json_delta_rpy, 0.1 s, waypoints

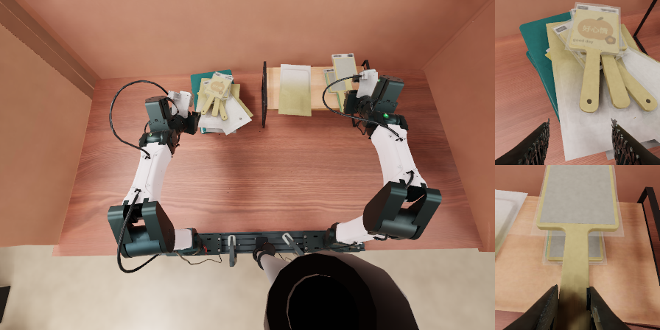R 484 -320 226, 80 3 -60, 5 -100 2, 22. L 444 234 198, 73 -28 -63, -33 -94 3, 49. Camera 16 35 900, 31 1 -95, -2 -100 -2

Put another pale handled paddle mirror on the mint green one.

{"right": {"position": {"x": -4.0, "y": 2.1, "z": -42.0}, "rotation": {"roll": 1.1, "pitch": 2.9, "yaw": 2.1}, "grip": 0.00}, "left": {"position": {"x": 37.5, "y": -22.8, "z": 0.0}, "rotation": {"roll": 2.0, "pitch": 1.6, "yaw": -3.9}}}
